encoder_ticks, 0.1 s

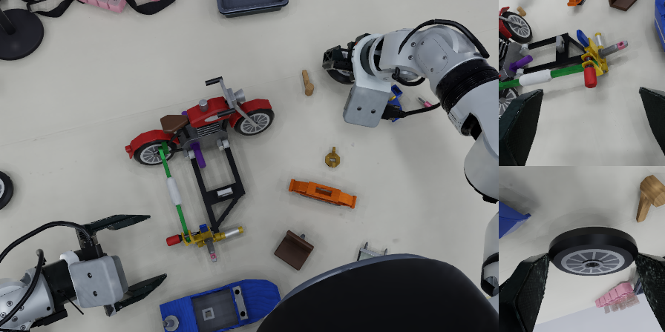R joints -74 -46 67 54 -56 -42 25, 415 -200 43, 47 6 -88, 32 92 23, 63. L joints -8 64 -21 11 -24 -40 -59, 221 144 62, 19 -87 -45, -92 1 -39, 75. Camera 76 54 684, 33 -10 -94, -28 -96 0
1202,1524,2813,2660,1416,1565,2331,63,1956,2778,1814,2171,1772,1592,1377,75

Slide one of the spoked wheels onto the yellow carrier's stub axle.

1267,1447,2729,2521,1547,1594,2384,52,1956,2778,1814,2171,1772,1592,1377,76
